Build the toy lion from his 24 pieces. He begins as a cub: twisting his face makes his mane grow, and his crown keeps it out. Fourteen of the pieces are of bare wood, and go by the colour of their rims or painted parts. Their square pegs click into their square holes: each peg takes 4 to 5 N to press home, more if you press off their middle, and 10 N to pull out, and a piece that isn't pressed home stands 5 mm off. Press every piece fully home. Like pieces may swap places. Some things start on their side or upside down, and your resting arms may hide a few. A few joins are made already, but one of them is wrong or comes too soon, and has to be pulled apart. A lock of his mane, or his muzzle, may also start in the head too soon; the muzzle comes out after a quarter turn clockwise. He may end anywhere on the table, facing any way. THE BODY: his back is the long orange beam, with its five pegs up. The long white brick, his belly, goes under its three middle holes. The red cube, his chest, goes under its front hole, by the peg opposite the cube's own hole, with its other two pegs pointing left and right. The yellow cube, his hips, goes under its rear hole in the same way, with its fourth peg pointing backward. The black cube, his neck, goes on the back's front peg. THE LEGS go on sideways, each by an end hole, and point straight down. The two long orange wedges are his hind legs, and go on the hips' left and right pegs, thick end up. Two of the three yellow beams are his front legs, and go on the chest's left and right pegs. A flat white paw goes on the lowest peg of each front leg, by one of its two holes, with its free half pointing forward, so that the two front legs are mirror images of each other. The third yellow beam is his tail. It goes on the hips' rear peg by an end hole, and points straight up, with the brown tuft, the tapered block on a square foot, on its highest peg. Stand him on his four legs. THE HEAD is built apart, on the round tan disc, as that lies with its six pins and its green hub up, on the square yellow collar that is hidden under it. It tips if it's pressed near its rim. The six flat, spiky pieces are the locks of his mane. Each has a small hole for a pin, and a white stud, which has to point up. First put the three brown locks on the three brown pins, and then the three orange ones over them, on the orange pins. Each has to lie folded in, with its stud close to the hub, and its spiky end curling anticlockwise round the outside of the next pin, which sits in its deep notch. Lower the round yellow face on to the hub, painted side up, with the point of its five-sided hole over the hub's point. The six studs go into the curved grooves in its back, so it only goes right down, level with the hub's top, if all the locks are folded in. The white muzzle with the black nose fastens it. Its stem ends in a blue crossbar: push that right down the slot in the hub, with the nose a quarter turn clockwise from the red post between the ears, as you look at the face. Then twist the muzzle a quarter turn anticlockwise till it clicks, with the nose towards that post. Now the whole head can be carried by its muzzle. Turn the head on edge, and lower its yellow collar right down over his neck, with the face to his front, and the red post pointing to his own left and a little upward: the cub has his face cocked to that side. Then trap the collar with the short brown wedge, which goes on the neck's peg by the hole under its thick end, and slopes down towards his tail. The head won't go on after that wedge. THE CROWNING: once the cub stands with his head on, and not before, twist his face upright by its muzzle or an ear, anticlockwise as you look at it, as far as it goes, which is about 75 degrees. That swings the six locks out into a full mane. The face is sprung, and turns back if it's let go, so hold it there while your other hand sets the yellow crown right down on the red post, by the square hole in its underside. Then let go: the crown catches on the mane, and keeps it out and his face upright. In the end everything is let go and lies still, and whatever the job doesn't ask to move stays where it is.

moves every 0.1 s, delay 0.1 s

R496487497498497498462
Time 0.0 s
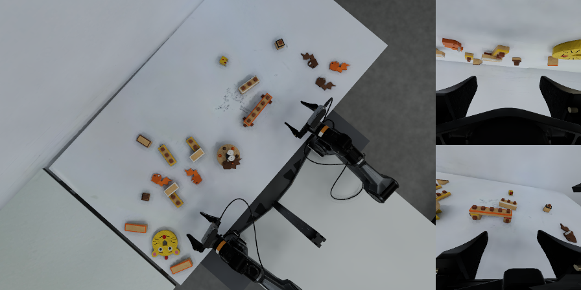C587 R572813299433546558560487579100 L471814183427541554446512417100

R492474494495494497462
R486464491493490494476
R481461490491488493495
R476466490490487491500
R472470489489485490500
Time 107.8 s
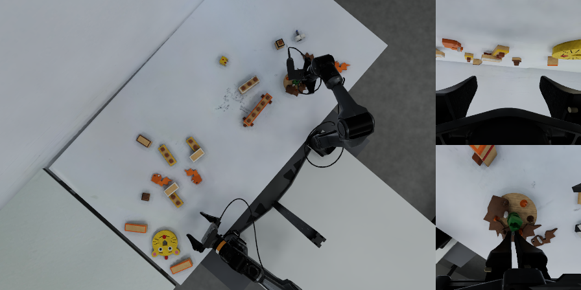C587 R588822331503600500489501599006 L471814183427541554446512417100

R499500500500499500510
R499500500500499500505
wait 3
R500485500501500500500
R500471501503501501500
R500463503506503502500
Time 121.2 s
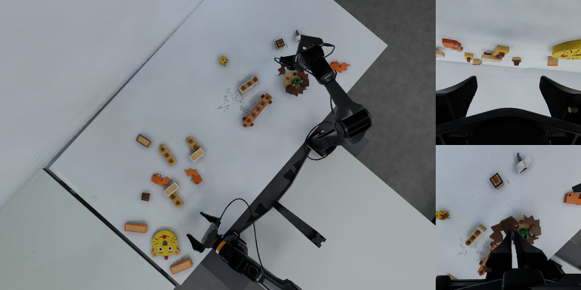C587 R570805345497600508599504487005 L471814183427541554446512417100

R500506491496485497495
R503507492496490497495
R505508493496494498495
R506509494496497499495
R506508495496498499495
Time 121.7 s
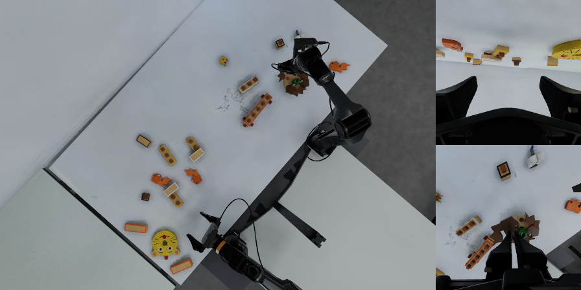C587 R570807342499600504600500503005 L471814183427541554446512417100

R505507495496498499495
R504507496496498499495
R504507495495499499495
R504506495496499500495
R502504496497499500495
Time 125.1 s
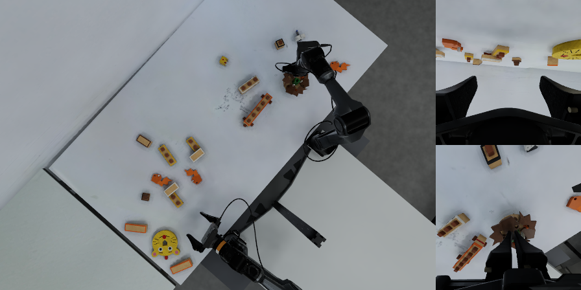C587 R576815340501600496600499505005 L471814183427541554446512417100

R500502501
R500502501
hold
hold
hold
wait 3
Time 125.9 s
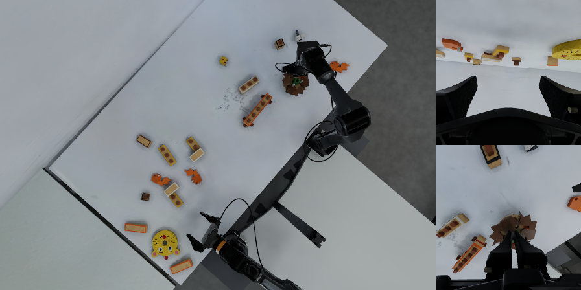C587 R576816340501600496600499505005 L471814183427541554446512417100

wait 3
R499500501
R499500502
hold
R499500502
R499499503
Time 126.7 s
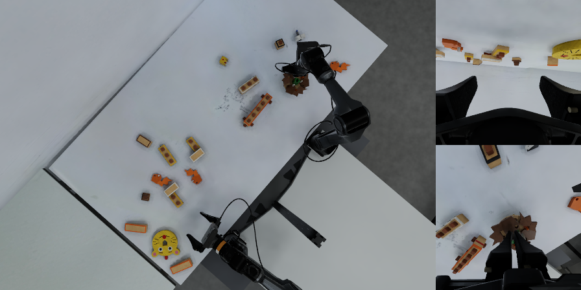C587 R576816340501600496600499505005 L471814183427541554446512417100

R499499502
R499499502
R499498502
R499498502
R500498502
R500498502
R499498502
R499498501
R499498501
R499498502
R499498501
R499498501
R499498501
R499498502
R499498501
R499498501
R499498501
R499498501
R499498501
R499498501
R499498501
R499498501
R499499501
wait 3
R499500501
R499501501
R499502501
R500503501
R500503501
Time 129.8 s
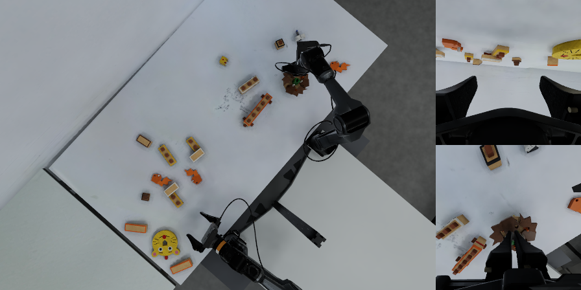C587 R576816341501600496600500505005 L471814183427541554446512417100

R500504500
R500505499
R500505499
R501506498
R501507498
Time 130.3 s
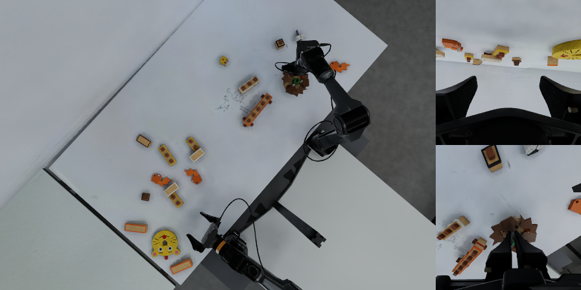C587 R576816342500600498600500505005 L471814183427541554446512417100

R501507497
R501506497
R501506497
R502506497
R502505497
R501505496
R501505496
R502505496
R502505497
R502505497
R501505496
R501505496
R501505497
R502505497
R502505497
R501504497
R501505497
R501505497
R501505497
R501504497
R502504497
R502504497
R501504497
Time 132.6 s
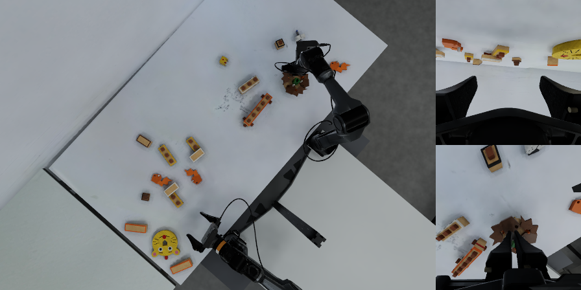C587 R576817342500600497600500505005 L471814183427541554446512417100

R501504497
R501503497
R501501498
R501499498
R501497498500500499495
R501495498
R501493499
R501492500
R501490500
R501490500
R501490500
R501490499
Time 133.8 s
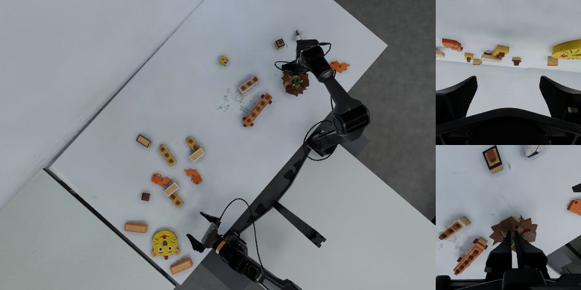C587 R575815342500600497600500505006 L471814183427541554446512417100

R502493498
R502497498
R502499498
R502500497
R503502496
R503503495
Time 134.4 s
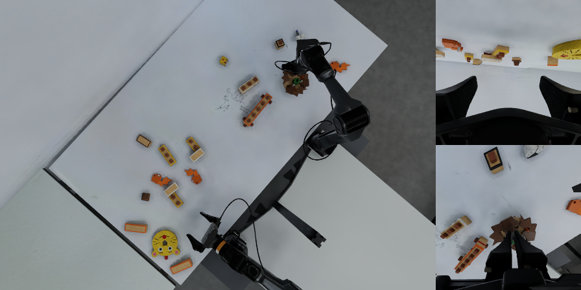C587 R575814342500600497600500505006 L471814183427541554446512417100

R503502496
R502501498
R502501499
R502501499
R502501498
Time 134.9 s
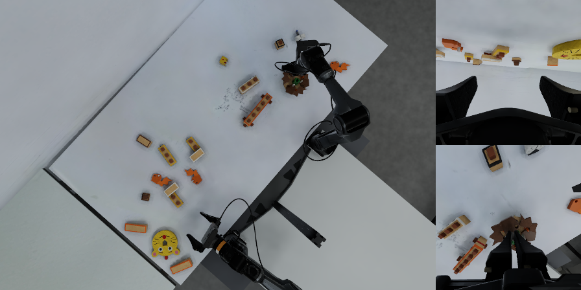C587 R576815341500600497600500505006 L471814183427541554446512417100

R502500498
R502500498
R502500498
R502500498
R502500498
R502499498
R502499498
R502499499
R502499499
R502500499
R502500499
R502499499
R502499499
R502499499
R502499499
R502499499
R502499499
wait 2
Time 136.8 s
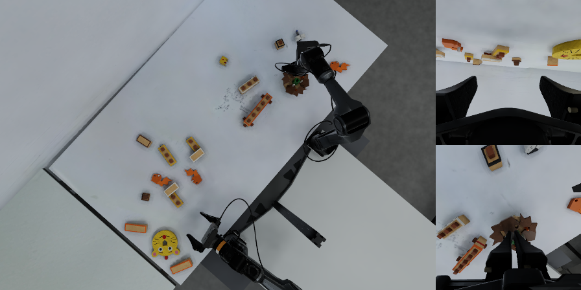C587 R576816341501600497600499505006 L471814183427541554446512417100

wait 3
R500501500
R500502500
R500503500
R500503500
R500503501
R500503501
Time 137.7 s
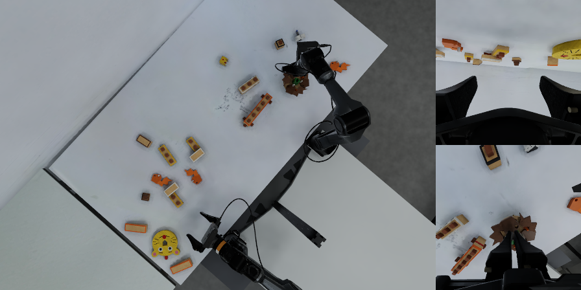C587 R576816341501600497600499505006 L471814183427541554446512417100

R500503501
R500503501
R500503501
R499503501
R499504501
